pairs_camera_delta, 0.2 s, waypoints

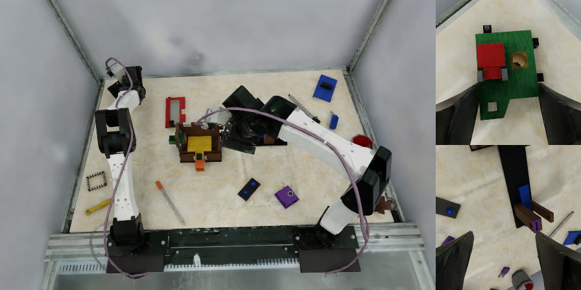R 84 -31 862, -26 7 96, 21 -97 13, 75. L -400 -219 1225, -60 -23 77, 66 -68 32, 67. Camera 963, -4 -51 -86

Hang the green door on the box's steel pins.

R: position x=+0 y=+0 z=-1 rotation rx=+0.3 ry=+0.0 rz=-0.1 | L: position x=+0 y=+3 z=+0 rotation rx=-0.8 ry=-0.1 rz=-0.1 grip=-7
